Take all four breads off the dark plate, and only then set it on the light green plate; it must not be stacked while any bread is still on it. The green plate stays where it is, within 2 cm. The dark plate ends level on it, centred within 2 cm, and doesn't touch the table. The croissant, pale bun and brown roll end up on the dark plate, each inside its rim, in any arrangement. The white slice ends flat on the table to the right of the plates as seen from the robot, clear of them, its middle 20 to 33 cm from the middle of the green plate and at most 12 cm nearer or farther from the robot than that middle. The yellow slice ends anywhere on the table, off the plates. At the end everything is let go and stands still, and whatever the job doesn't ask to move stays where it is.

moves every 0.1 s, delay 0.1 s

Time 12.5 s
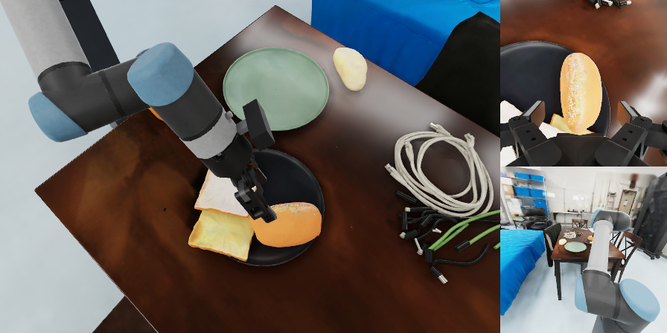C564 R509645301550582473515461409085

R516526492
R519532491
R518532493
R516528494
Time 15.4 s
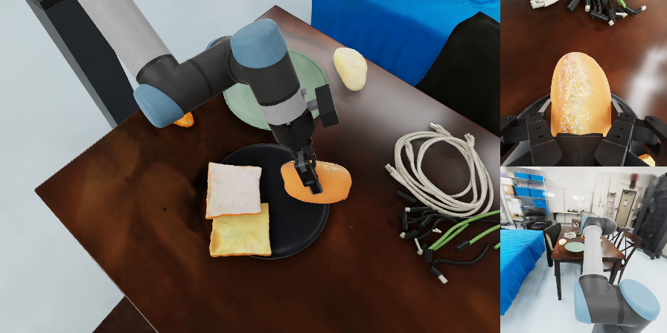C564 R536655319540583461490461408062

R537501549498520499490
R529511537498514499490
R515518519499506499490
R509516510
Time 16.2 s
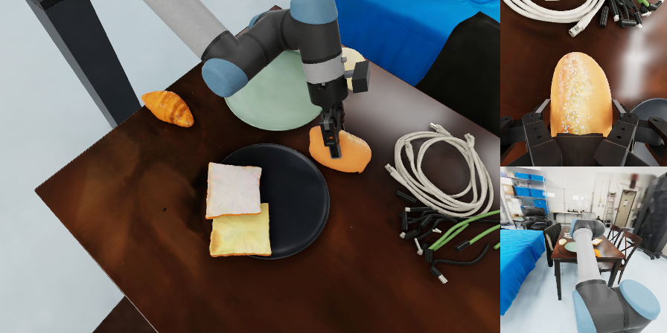C564 R549662339529582451468460414073

R501497499499500500507
R501496498
R501497499
R501498499
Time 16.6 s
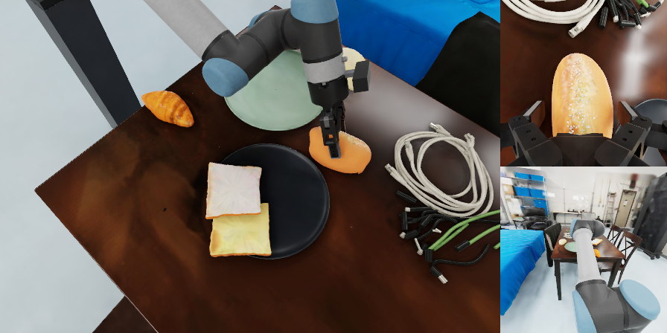C564 R549661339529582451468460414085

hold
hold
hold
hold
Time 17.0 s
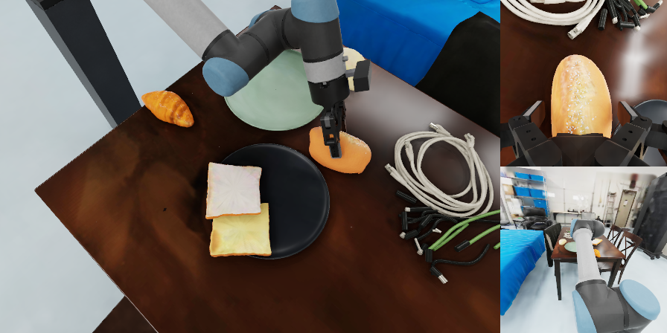C564 R550661338529582451468460414085

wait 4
R496490506
R492479512501500499500
R482457512505506497460
R476441508509512496460
R469436492516521493460
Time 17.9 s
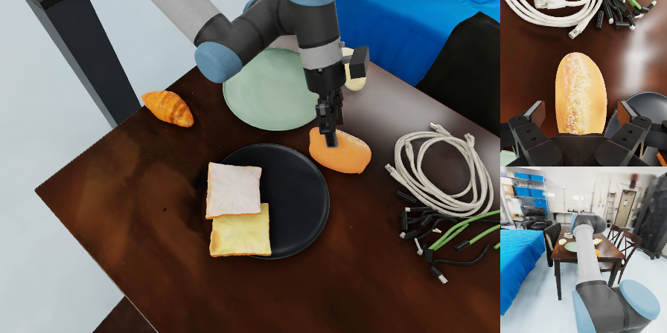C564 R545652342529583453464464414077

R467442479520526491460
R465457469523530490460
R465467469523531490460
R465484469523531490469
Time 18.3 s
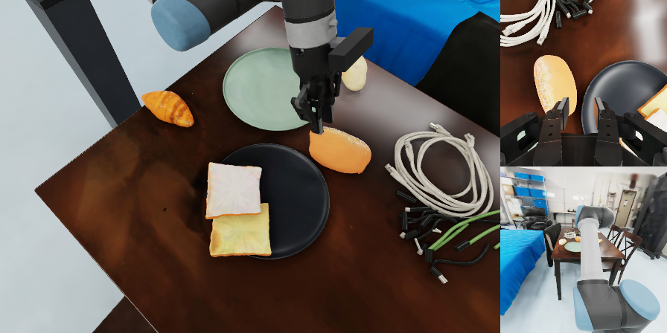C564 R534635335524591467435490425024

R465496469523531490484
R465513469523531490500
R465523469523531490500
R467534471522529490500
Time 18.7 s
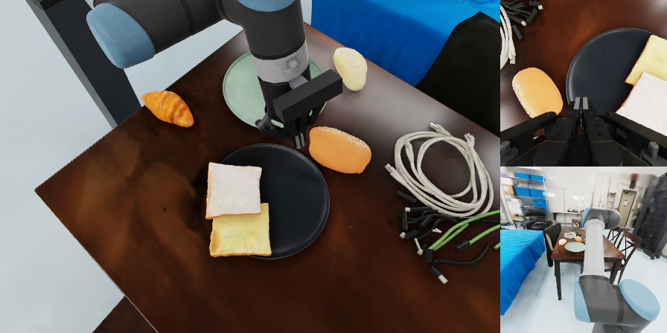C564 R521635324526596485411517457001

R469539472521528491500
R476535479516521493499
R482528484512516495499
R491514492506507498499
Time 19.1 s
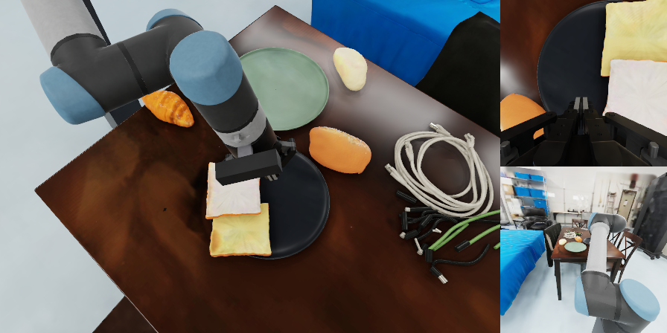C564 R511648315533594499406533493001

R496507496503503499499
hold
hold
hold
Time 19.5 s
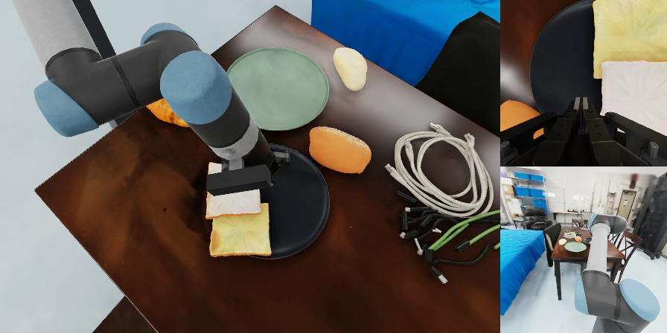C564 R510650314534594501406534498001

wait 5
R500509500500500503499
R501519500500501505499
R502528500500501506499
R503530501500500505499
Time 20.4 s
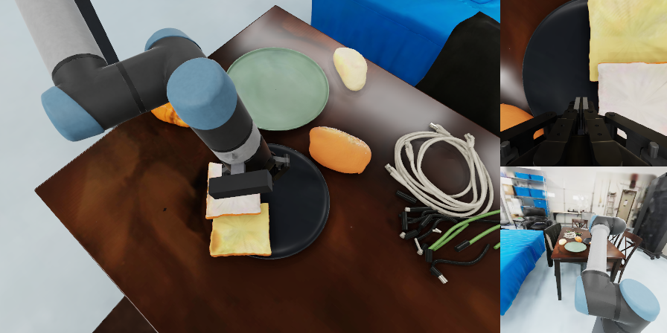C564 R509654313531595501405531499001

R497523502500499503499
R492515502
R485505502
R483499500
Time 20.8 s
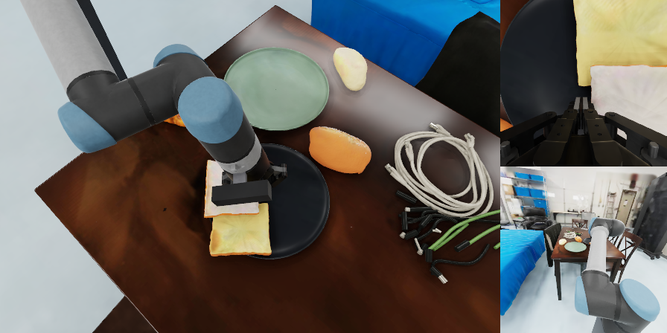C564 R507663314528596501404528498001

R482496500
R483495499
R491483499
R499470499
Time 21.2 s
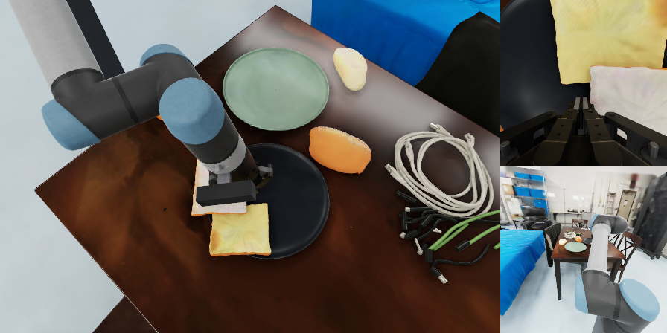C564 R501662314527596502404527498001

R495450500499500494536
R486436500499500489536
R465437500499500478535
R450447499500500470523
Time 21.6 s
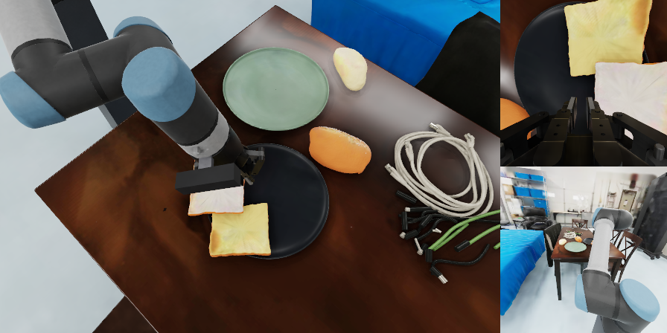C564 R497646314536593501407536499019

R439484500500500465512
R439511499499500465500
R448541499499500470500
R456549499499500475500
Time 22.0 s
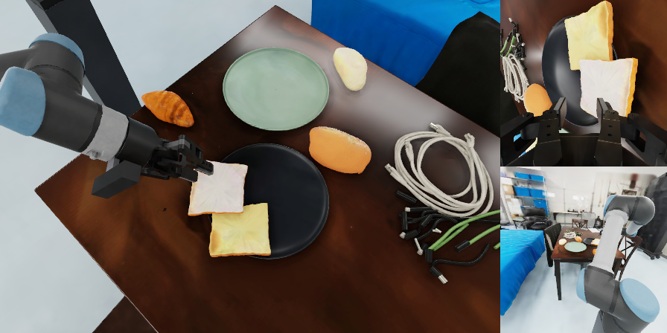C564 R476643313571570502430571499037

R471545499500500484500
R479535500500500489500
R491517500500500495500
R496508500
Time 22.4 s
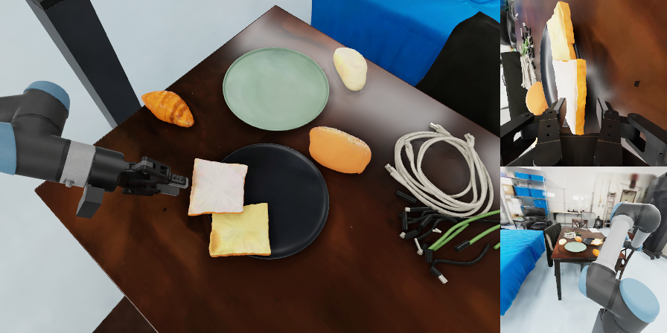C564 R466658313584554501446584499037

hold
hold
R509502504500502500500
R517503507500504500500
R523504507500504501500
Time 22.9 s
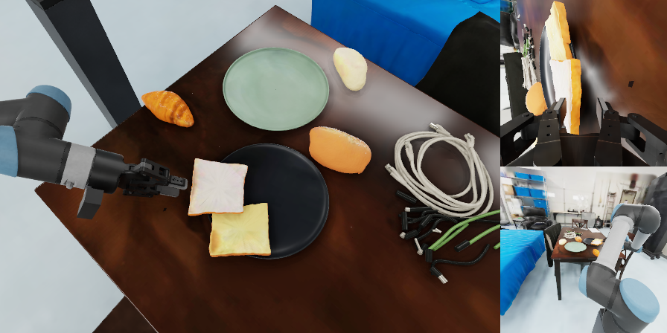C564 R467659314585553500447585500037

R522504504
R521504502
R521504501
R514503501500500500494
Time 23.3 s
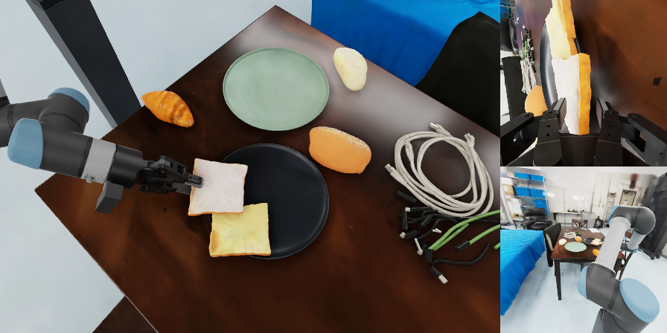C564 R474660315585553498447585501037

R508502501500500500494
R505497500500500500487
R506493500500500500493
R507485500500500500469
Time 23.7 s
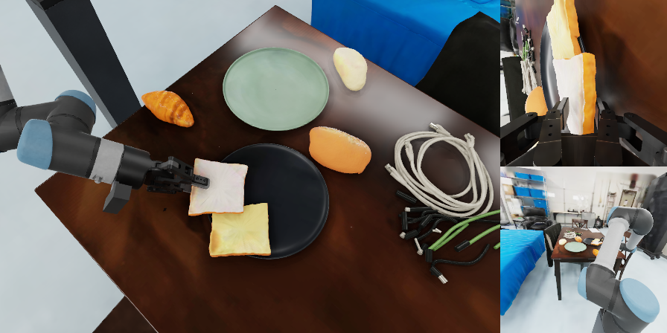C564 R477660315585553498447585502028

R506477501500500500476
R505471501500500500476
R503470501500500500486
R502480501500500500491
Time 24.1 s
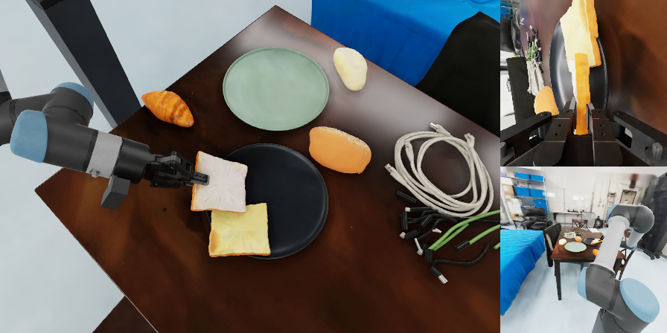C564 R478653315585553498447585502008

R502490501499500500493
R502497501499500500493
R502497501500500500493
R502498501
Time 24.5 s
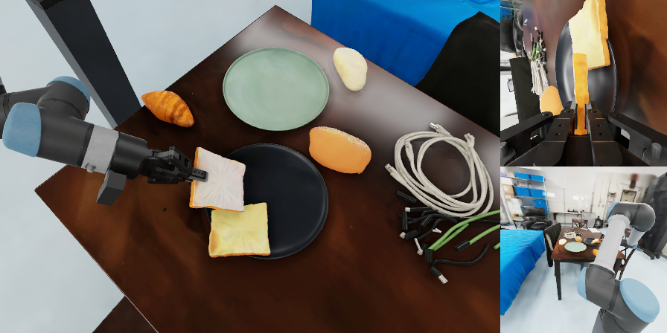C564 R478650315585553497447585502007

R502498501
R502498500
R501498500
hold
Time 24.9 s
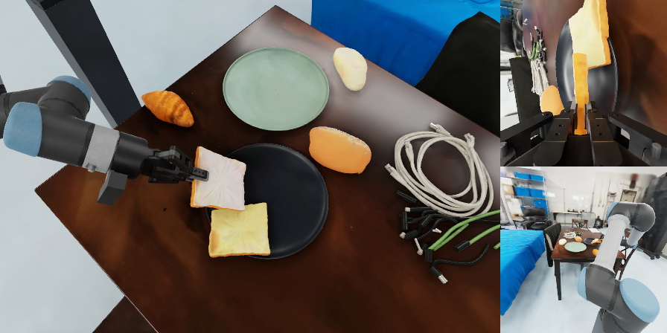C564 R478650315585553497447585502007

hold
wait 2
R495490505
R489480511
R472481527499499499493
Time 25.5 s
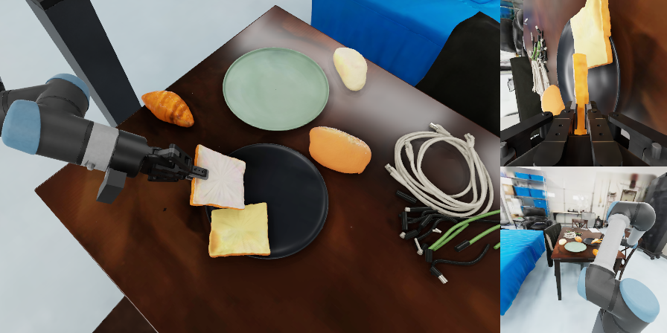C564 R478647316585553498447585502007

R458490539499499498493
R451500544
R454504541500500497493
R468517527
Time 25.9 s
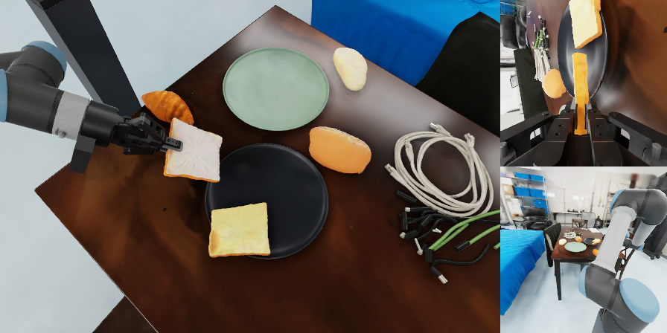C564 R464644330586551498449586501007

R480526515
R490529503
R491526501
R490524500500500500514
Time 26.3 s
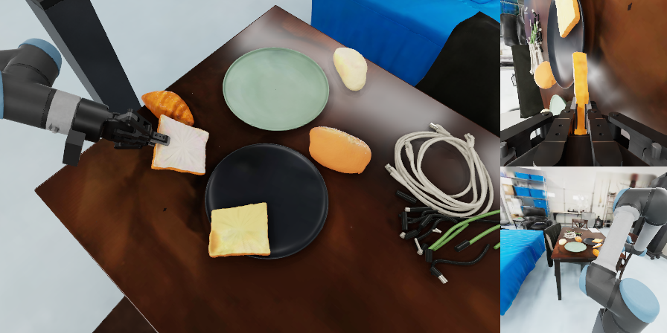C564 R457652335587550498450587501007

R488525501500500500513
R487523501500500500521
R489520500501500500513
R493512500501500500507
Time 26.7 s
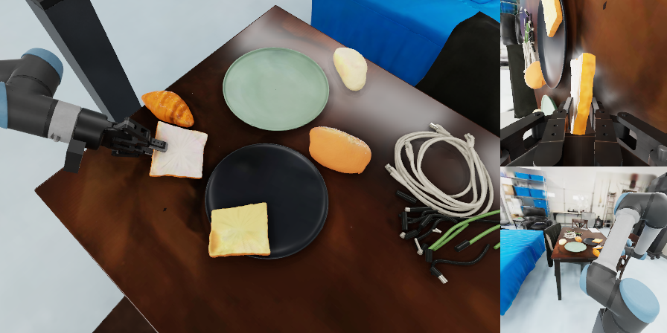C564 R453660336586550498450586501024

R496507500
R498504500
R498503500
R498503500
